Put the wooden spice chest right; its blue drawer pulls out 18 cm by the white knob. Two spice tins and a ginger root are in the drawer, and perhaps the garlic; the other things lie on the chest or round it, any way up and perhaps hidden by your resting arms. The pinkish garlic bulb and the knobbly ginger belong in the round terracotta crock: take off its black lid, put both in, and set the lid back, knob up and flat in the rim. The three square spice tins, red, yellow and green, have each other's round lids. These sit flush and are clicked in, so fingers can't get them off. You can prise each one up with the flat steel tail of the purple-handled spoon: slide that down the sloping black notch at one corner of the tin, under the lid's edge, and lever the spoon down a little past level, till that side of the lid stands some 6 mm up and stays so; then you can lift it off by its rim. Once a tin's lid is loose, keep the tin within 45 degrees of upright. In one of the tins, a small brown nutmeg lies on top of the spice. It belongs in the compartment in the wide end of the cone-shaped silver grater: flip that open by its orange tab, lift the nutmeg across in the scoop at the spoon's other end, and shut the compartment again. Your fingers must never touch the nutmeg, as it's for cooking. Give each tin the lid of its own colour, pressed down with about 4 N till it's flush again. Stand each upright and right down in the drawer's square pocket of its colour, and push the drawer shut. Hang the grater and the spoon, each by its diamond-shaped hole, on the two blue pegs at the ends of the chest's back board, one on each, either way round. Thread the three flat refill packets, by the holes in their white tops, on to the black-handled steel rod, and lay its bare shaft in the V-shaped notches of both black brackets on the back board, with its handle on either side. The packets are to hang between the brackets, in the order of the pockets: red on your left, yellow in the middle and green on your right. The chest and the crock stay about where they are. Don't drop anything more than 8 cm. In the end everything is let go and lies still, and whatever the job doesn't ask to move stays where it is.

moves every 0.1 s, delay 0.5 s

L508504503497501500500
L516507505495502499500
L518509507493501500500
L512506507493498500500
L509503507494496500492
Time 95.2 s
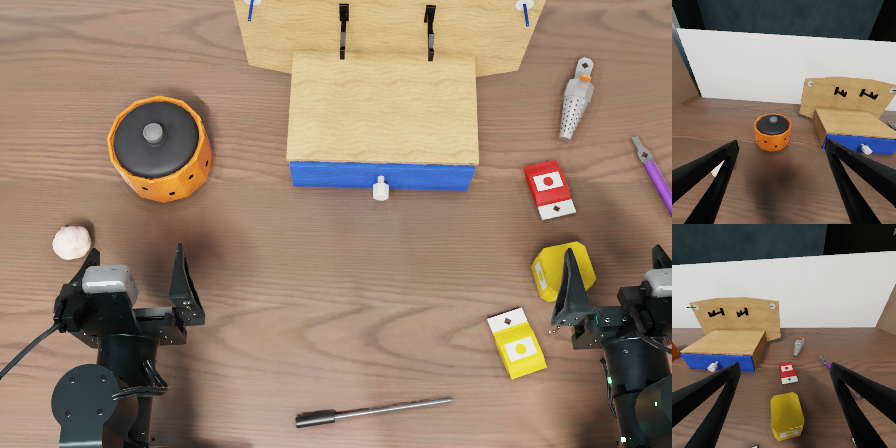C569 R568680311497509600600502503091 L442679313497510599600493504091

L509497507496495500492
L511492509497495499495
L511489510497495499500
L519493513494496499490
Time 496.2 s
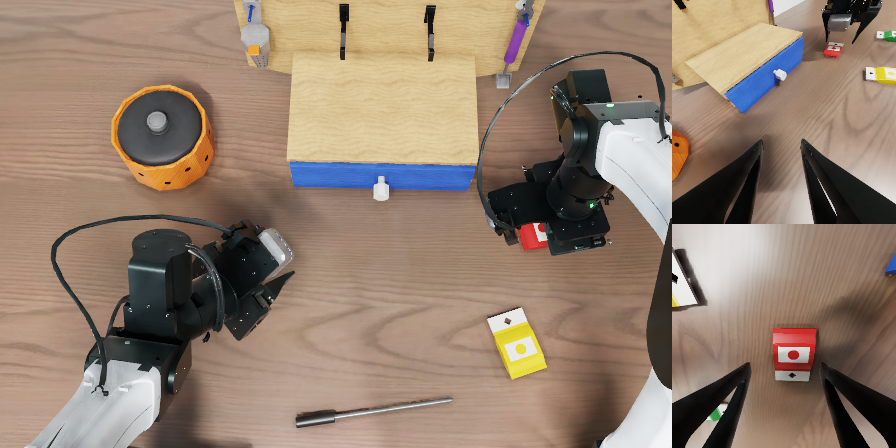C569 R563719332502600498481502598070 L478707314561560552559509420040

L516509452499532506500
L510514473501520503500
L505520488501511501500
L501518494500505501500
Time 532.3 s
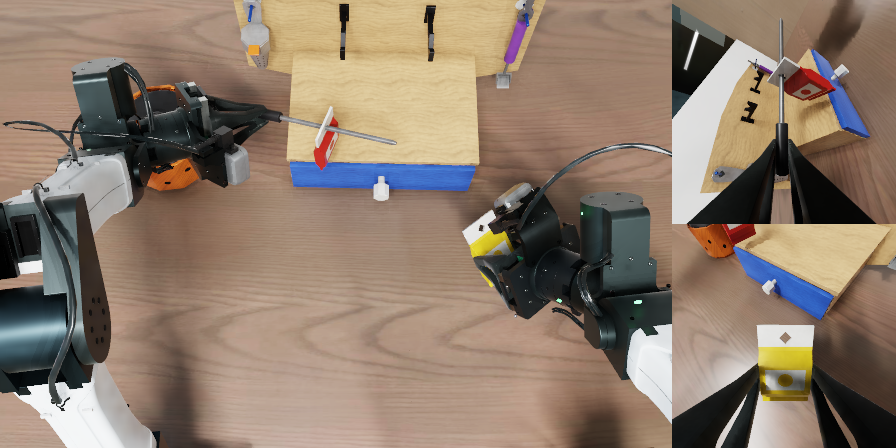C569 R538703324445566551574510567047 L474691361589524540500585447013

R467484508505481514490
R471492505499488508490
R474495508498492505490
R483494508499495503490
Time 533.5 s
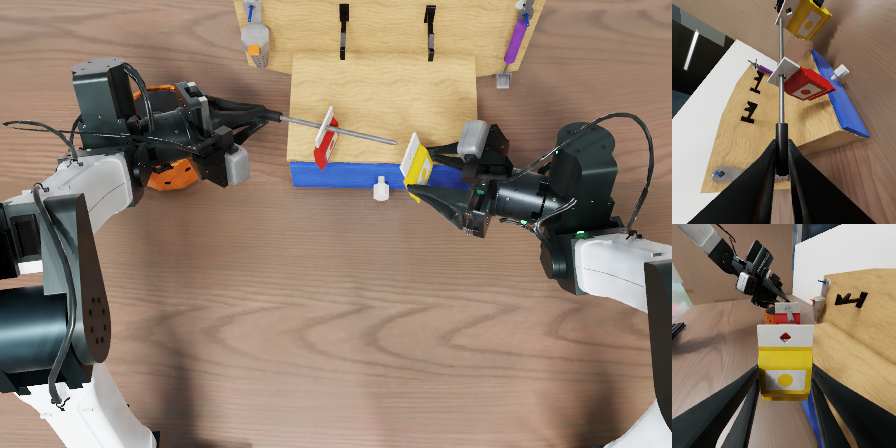C569 R518692340409521536537501593047 L474691361589524540500585447013

hold
hold
hold
hold
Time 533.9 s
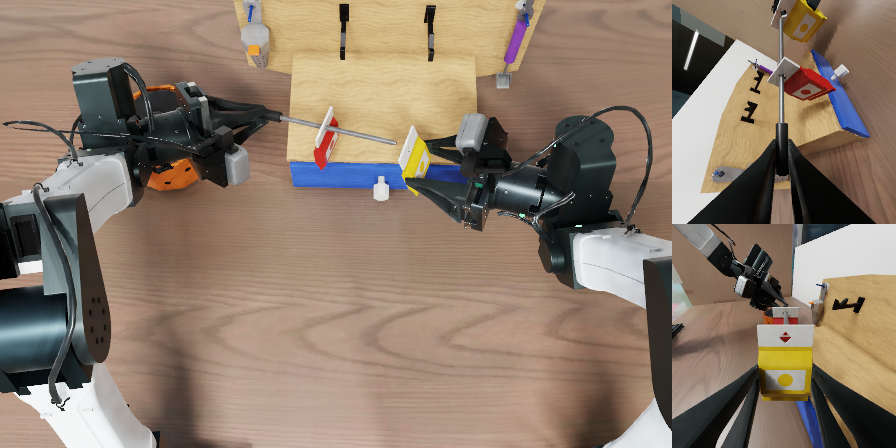C569 R517690342409520536536499593047 L474691361589524540500585447013

hold
L504500499500501500490
L507500499500502500490
L509500498500503500490
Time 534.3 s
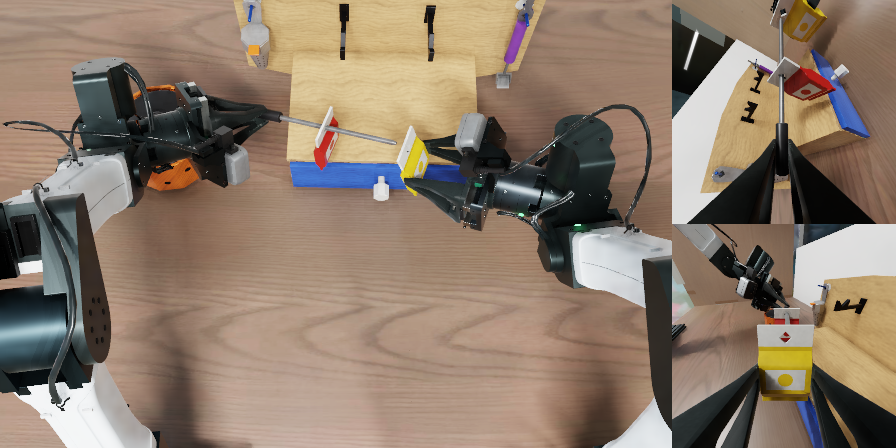C569 R517690342408519535536500593047 L474691361589524540500585447013

L511500497500503500490
L511501497500503500490
L511501497500503500490
L511501497500503500490
L510501497
L507501498
L505501498
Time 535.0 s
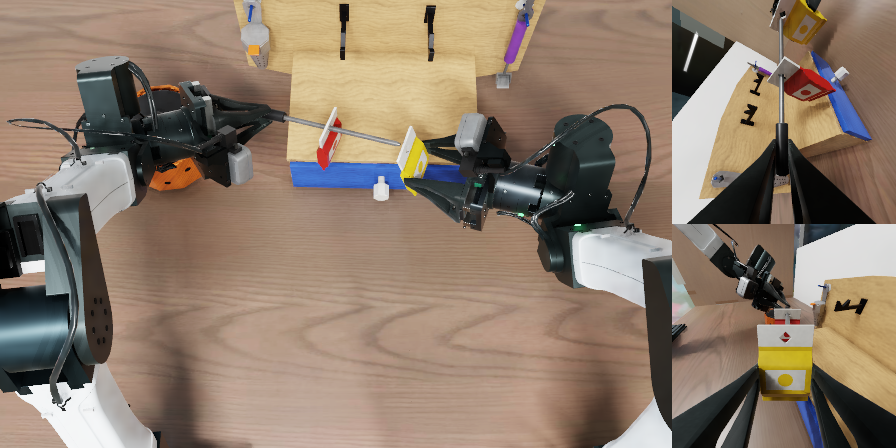C569 R517690342408519535535499594047 L475691360589524538499585447013

L504501499
L504501499
L504501498
L503501499
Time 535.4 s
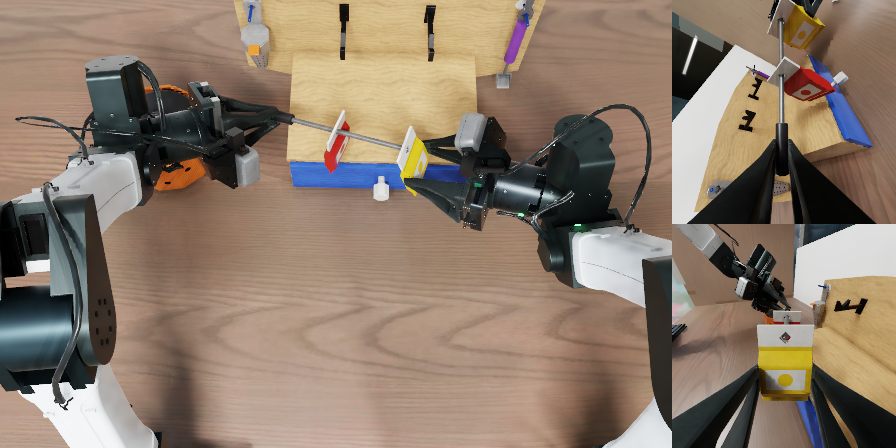C569 R517690342408519535535499594047 L477691360590524536498585448013

L503502499
L502502499
L501502499
L501502499
L500502499
L500502499
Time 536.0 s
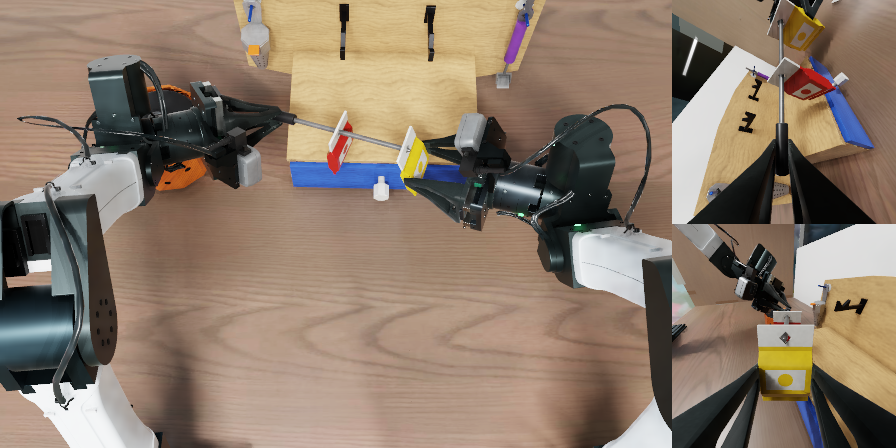C569 R517690342408519535535499594047 L478691360590524536498585448013

L500502499
L500502499
L500502499
hold
L500502499
R496502502500501500490 L500502499
R492503503500503500490 L500502499
R488505505500504500490 L500502499
R487507506498505500490 L500502500
R488508506498504500490 L500503500
R488508507497504500490 L499503500
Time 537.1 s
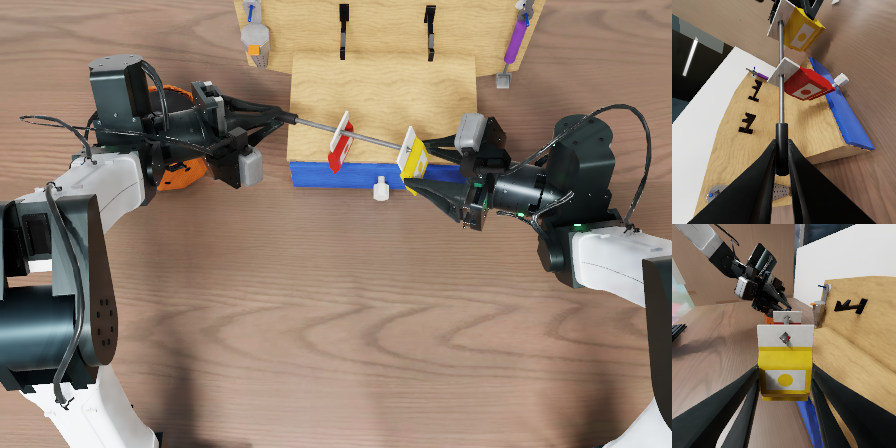C569 R516690342408519535535499594047 L478691360590524536498585448013

R488507507497503500490 L499503501
R489505507498502500490 L499503500
R491504506 L499502500
R492504505 L499502500
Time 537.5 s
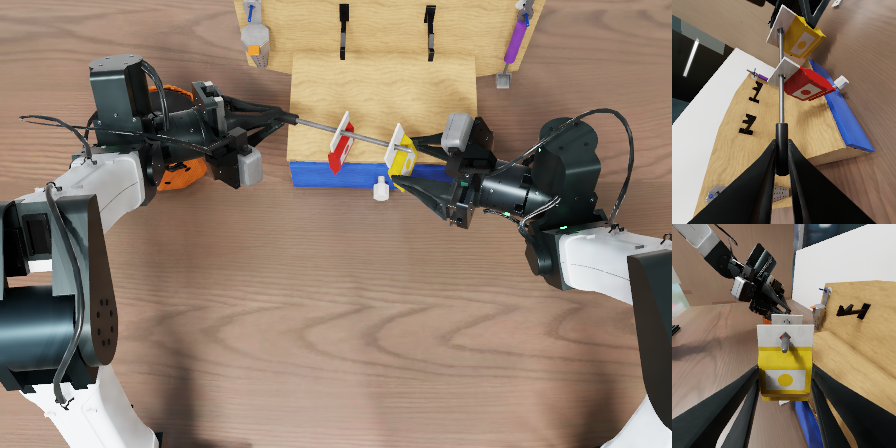C569 R512690343409518537537497593047 L479690359591523535498585448013

R491503505 L499502500
R491503505 L500502500
R493503504
R495502503
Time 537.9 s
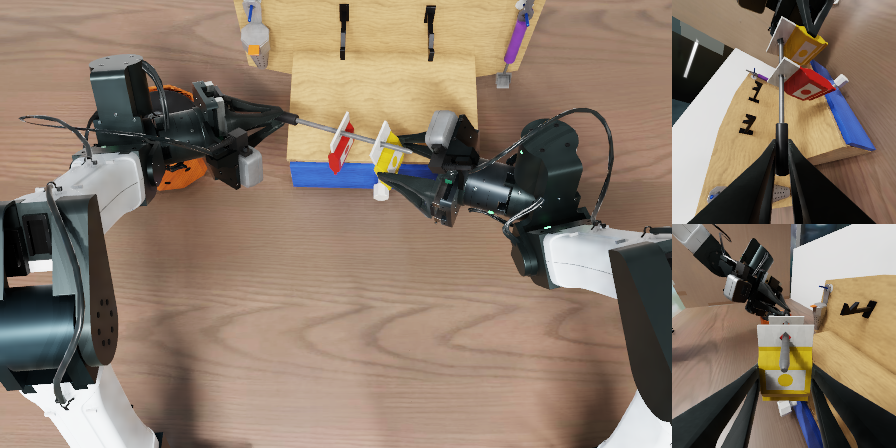C569 R509692345409518538539499592047 L479691359591524535498586448013

R497501502
R498501502
R498500502
R498500502
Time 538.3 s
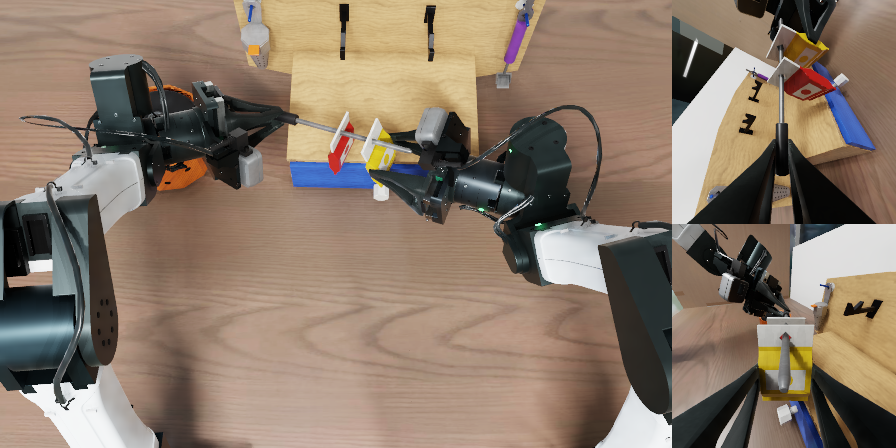C569 R506692346410519538539499592047 L479691359590524536498586448013

R498500502
hold
hold
hold
hold
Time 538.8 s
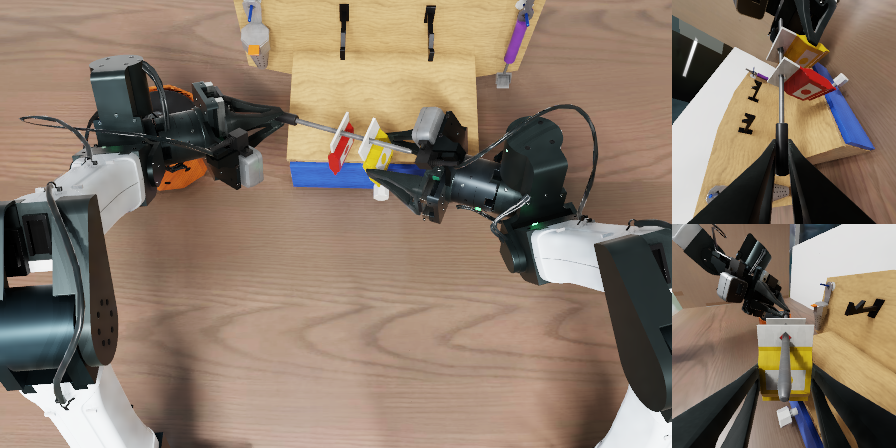C569 R506693346410519539539499592047 L479691359590524536498585448013

R500500500500501500523
R500500500500501500523
R501500500500500500520
R503503500 L500498500
R503503500 L500497499
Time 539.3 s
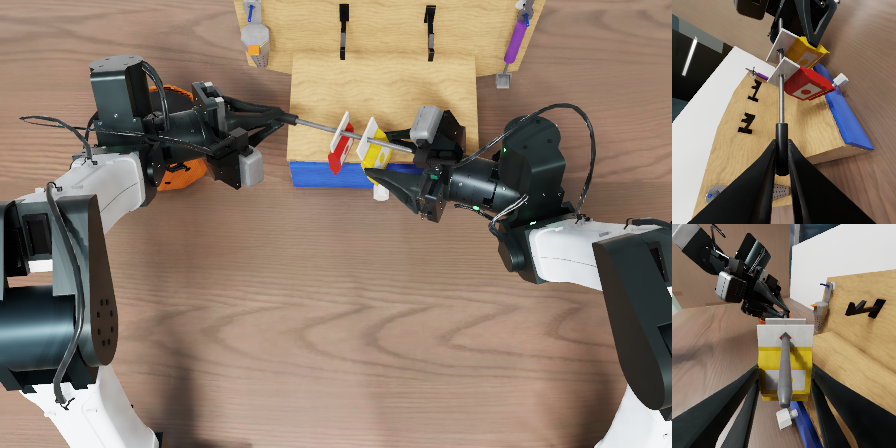C569 R506693346410519539539499592048 L479691359590524536498585448013

R503503500 L500497499
R502503500 L500497499
R502503499 L500497499
R501502499 L500497499
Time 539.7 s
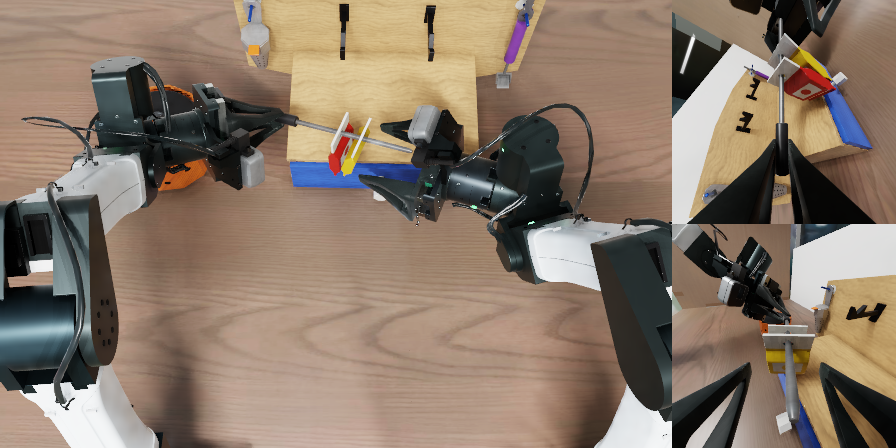C569 R505692346409518538539498592069 L478692360590525536498585447013

R501502499 L500498500
R501502499
hold
hold
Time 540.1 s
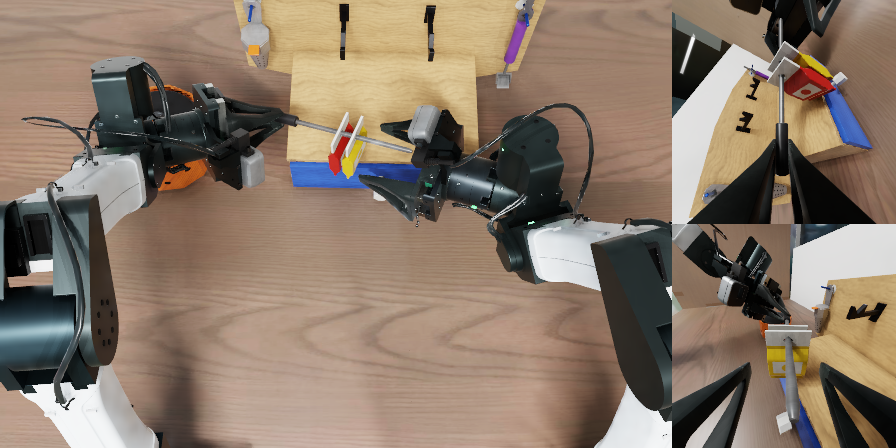C569 R505692346409518538539499592070 L479692359590525536498585447013

hold
hold
hold
hold
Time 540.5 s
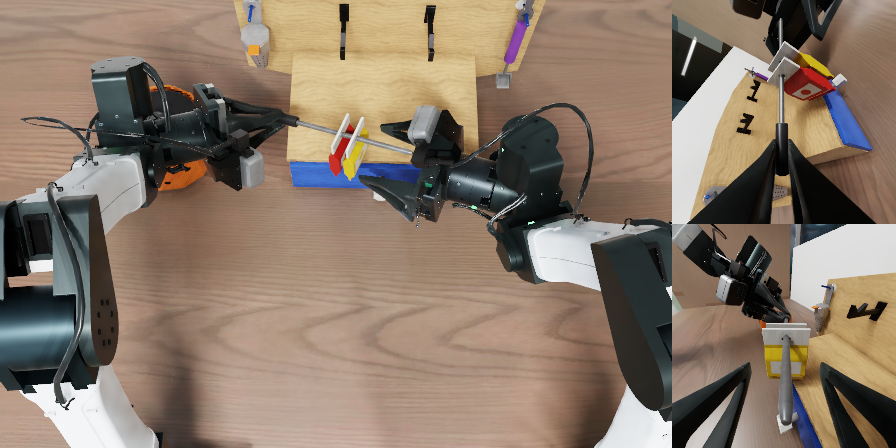C569 R505692346409518538539499592070 L479691359590524535498585447013

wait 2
R506502498499502499500
R512503497498503499500
R520501493498502499500
R525494490
R528487486503500501500
R527483483505498501500
R529488480502499500500
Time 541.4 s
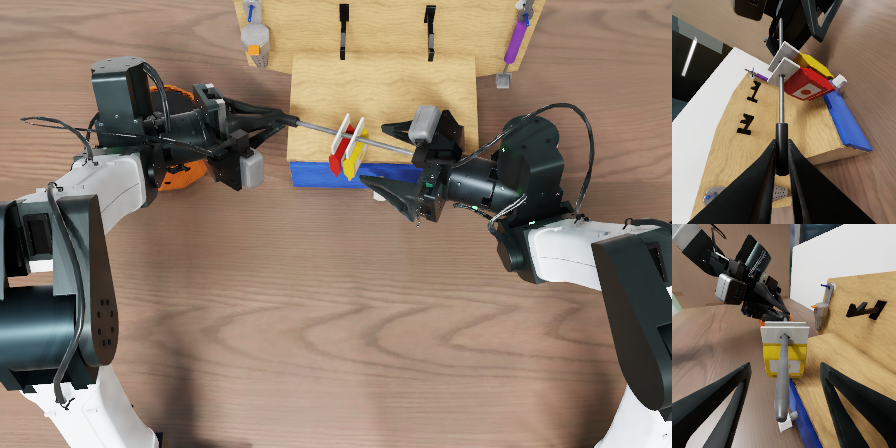C569 R506694346410520539540501592070 L479691359590524535498585447013

R532491478500500498500
R541493477496506493500
R549493478494510488500
R555496478494513485500
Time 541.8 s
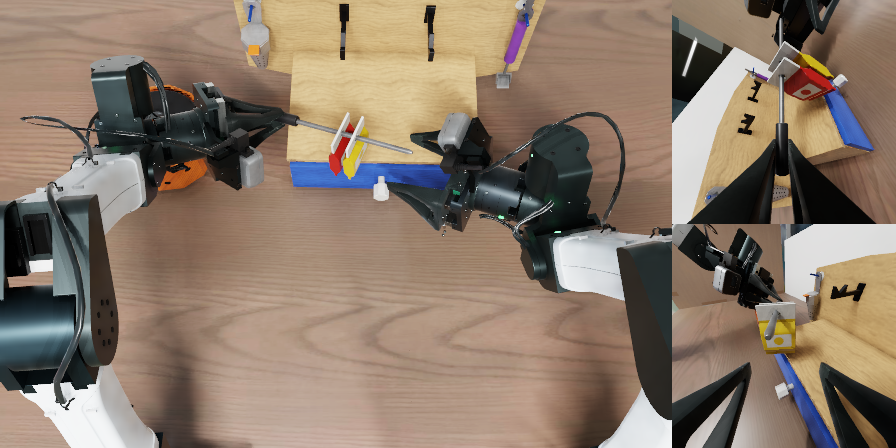C569 R516694344412522542544504590070 L479691359590524535498585448013

R559502479494514482500
R561509478492515479500
R563510479492515477500
R565511483491515476500
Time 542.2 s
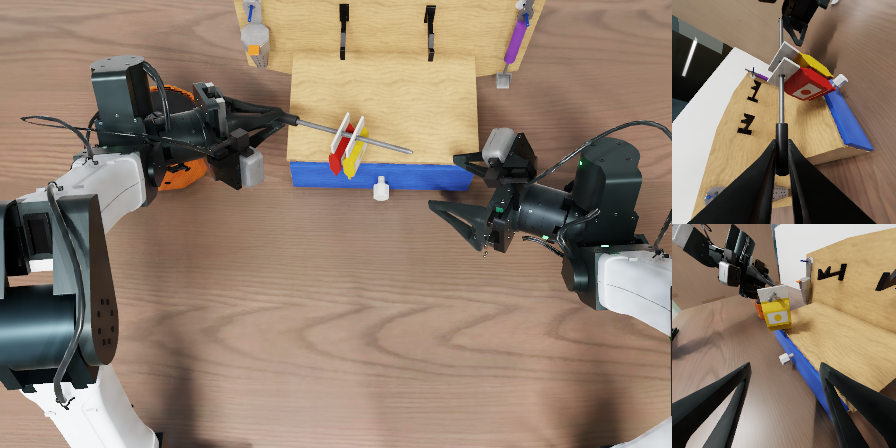C569 R530696336417534544551516584070 L479691359590524535498585448013

R567512486490514476500
R569512485488514475500
R571511483487514474500
R572510482485514474500
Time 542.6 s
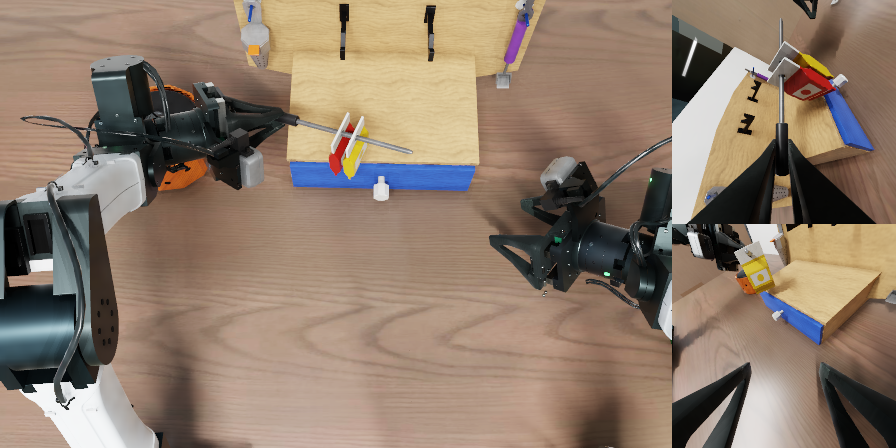C569 R550701323432557546569527568070 L479691359590524535498585448013

R573511480483514475500
R575513479482515475500
R576515477481516475500
R565516477481513478500
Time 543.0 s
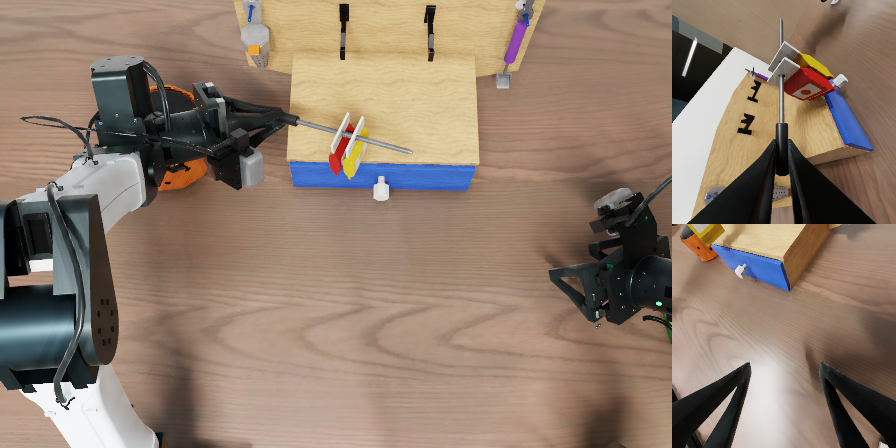C569 R567707315451576542583526550070 L479691359590524535498585448013

R554517477481510481500
R537518487487506486500
R526517497494503489500
R517509503499501492500
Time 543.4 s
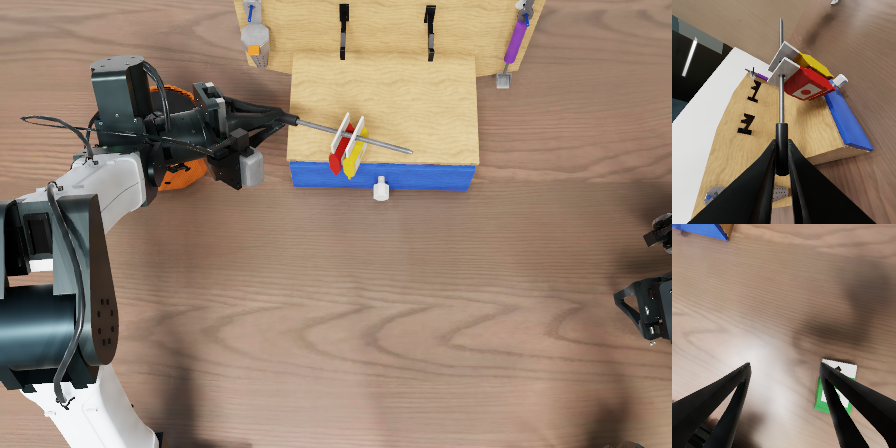C569 R589711307476592532594515529070 L479691359590524535498585448013

R508505500498500496500
R503503498
R502502498
R502501499
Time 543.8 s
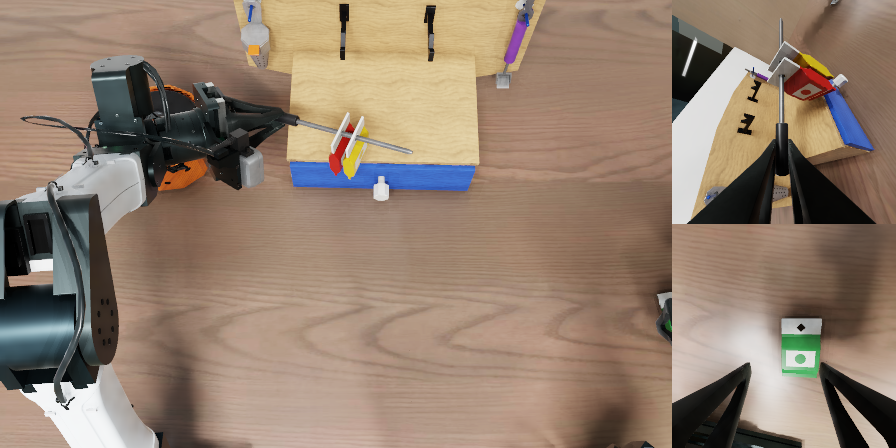C569 R604719301494598517598503517070 L479691359590524535498585448013

R502501500
hold
hold
hold
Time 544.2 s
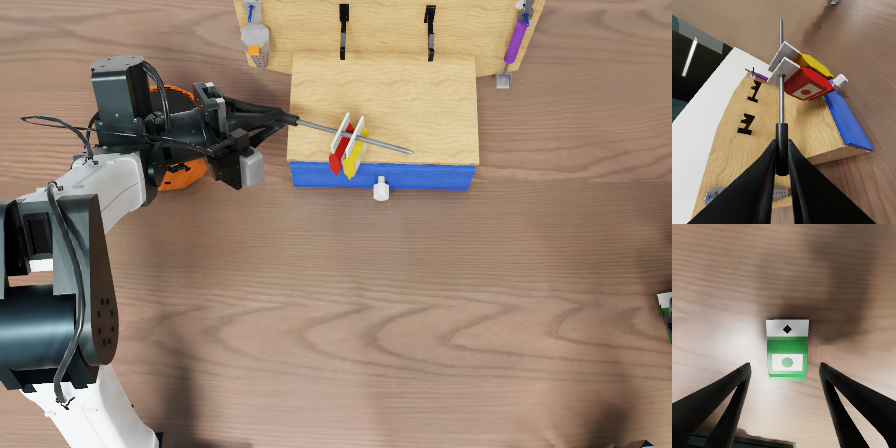C569 R605720301496599516599501517070 L479691359590524535498585448013

hold
hold
hold
R498505500501499501500
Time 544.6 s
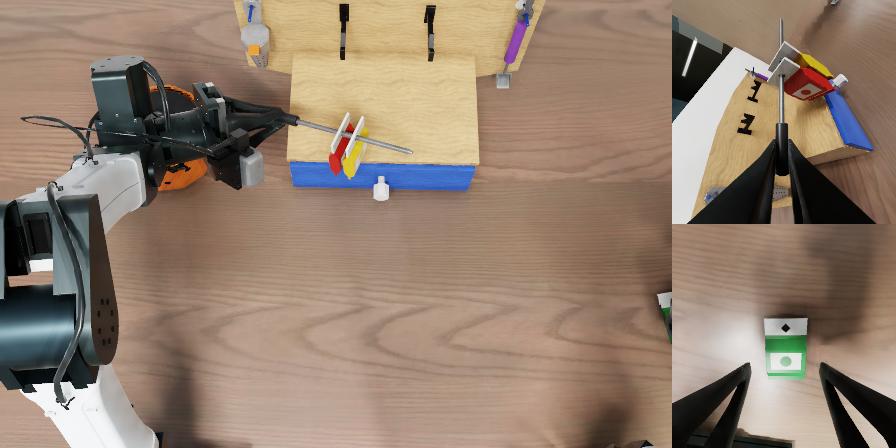C569 R606720301497599515599500517070 L479691359590524535498585448013

R497510500
R494512499501498503500
R493512498500499503500
R494510499
R494509500
R496508501
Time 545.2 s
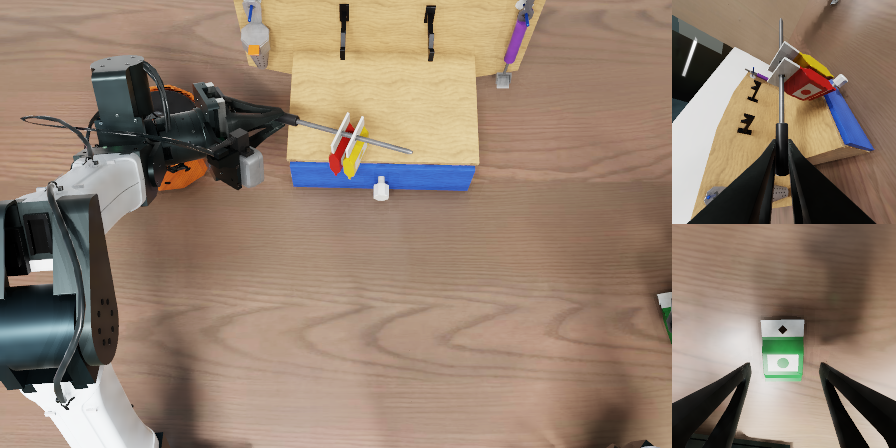C569 R607721302499599516599498517070 L479691359590524535498585448013

R497508502
R497506502501499502500
R496504501
R496502500
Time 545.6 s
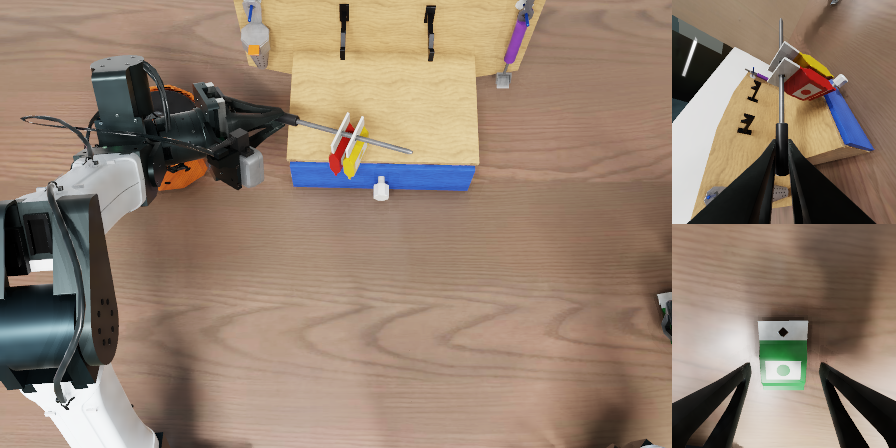C569 R606725301498599516598499518070 L479691359590524535498585448013

R495502500
R495501500
R495501500
R496501500
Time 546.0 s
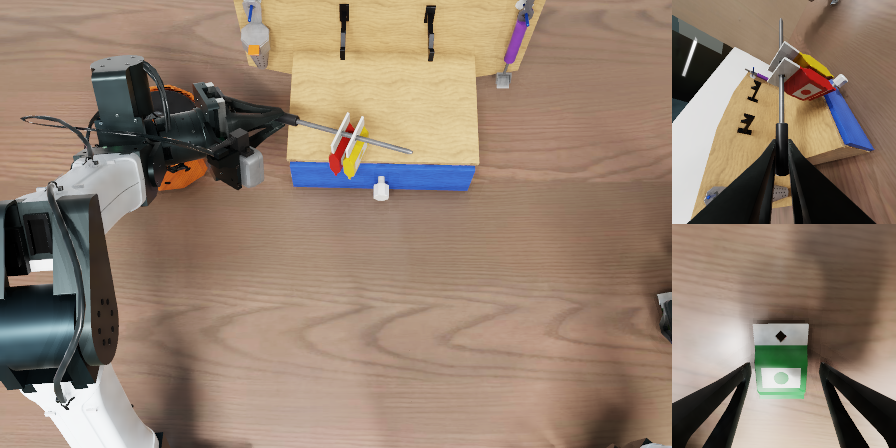C569 R607727302498599516598499518070 L479691359590524535498585448013

R497500500
R498500501
hold
hold
R500500499500500500460
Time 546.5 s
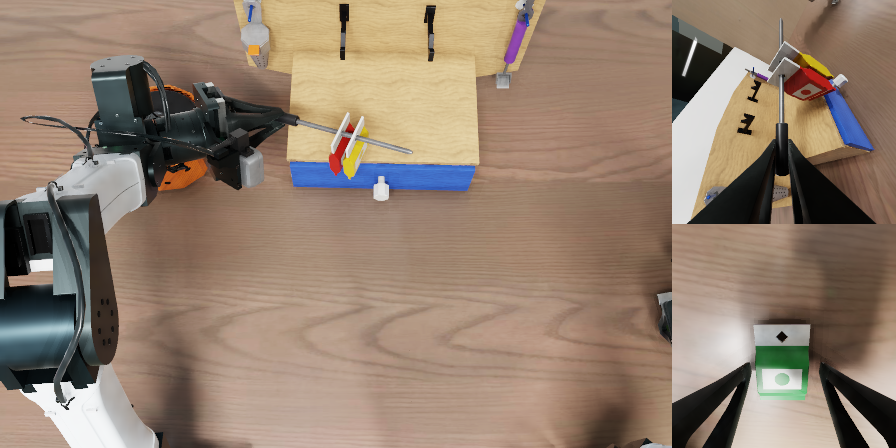C569 R606727302497599516598500518070 L479691359590524535498585448013

R500500500500500500460
R500500500500500500460
R500500500500500500460
R500500500500500500460
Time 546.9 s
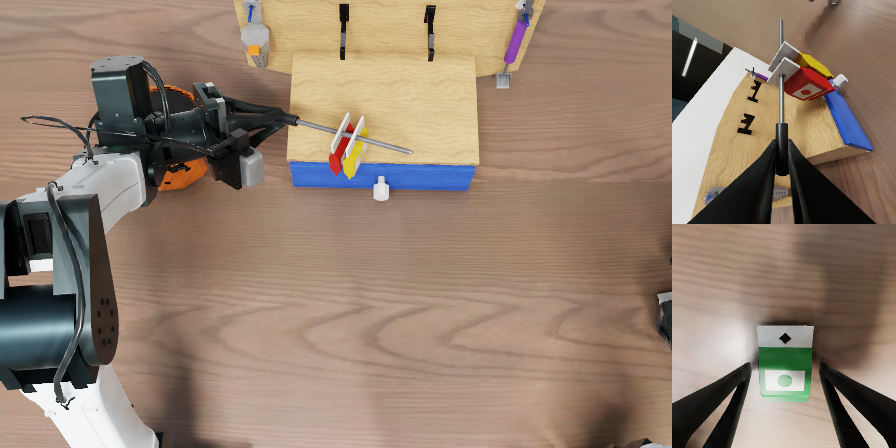C569 R606727302497599517598500518070 L479691359590524535498585448013

R500500500500500500460
hold
hold
hold
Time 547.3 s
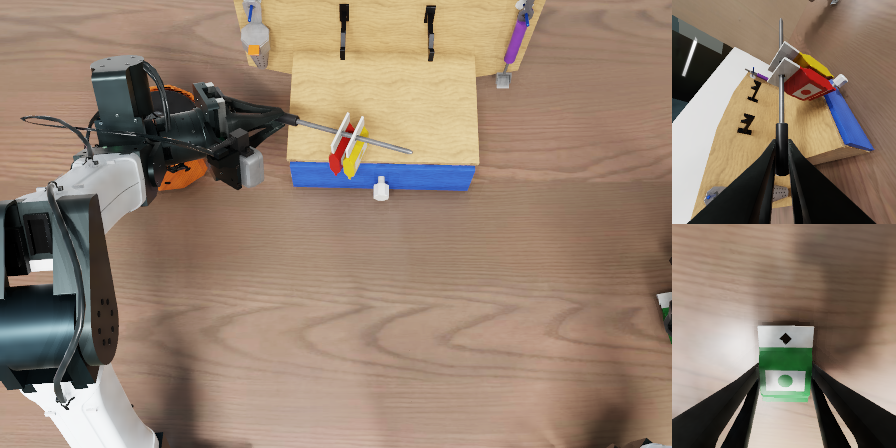C569 R606727302496599517598500518047 L479691359590524535498585448013

hold
R502494505502499498490
R503488511503499496490
R503478510503499496490
R503468509503499496490
R500462507504499497490
R498461509505498498490
R479464518512492504490
R464466530521486508490
R448465537527482514490
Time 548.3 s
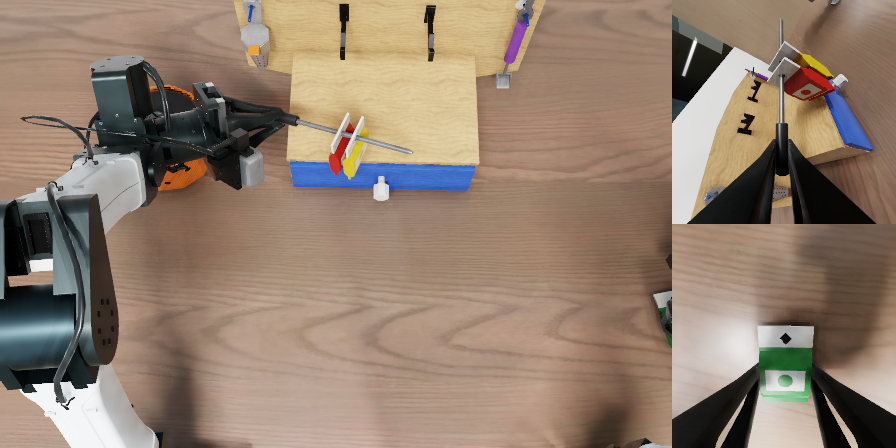C569 R603725301495599515598502520047 L479691359590524535498585448013

R435467533527479519490
R428469530527478522490
R426468530528477523490
R425469528527478525490
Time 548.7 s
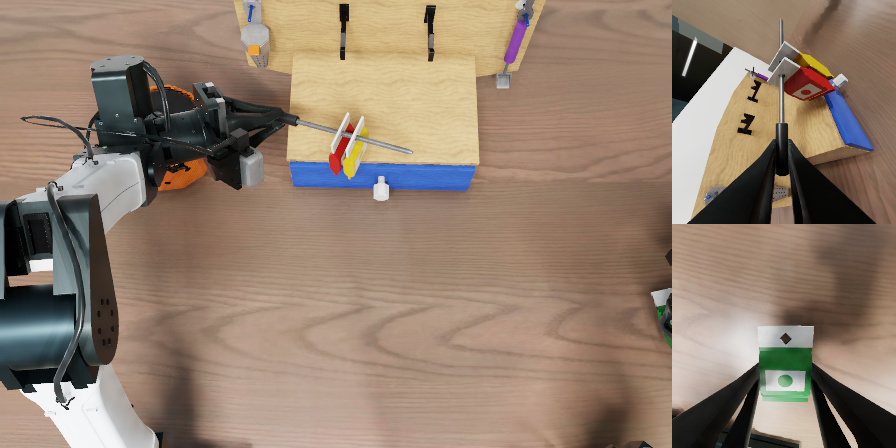C569 R598716304490597521596504526047 L479691359590524535498585448013

R424471525524478527490
R423470521522478528490
R424469519521478528490
R425470516518478528490
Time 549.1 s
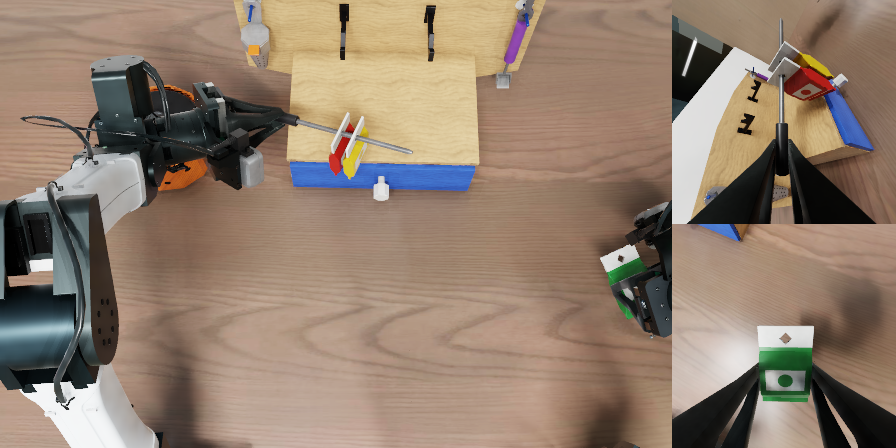C569 R578709314466585541586510549047 L479691359590524535498585448013

R426472512515477528490
R430470513513478526490
R434470514511479525490
R450482510502485519490
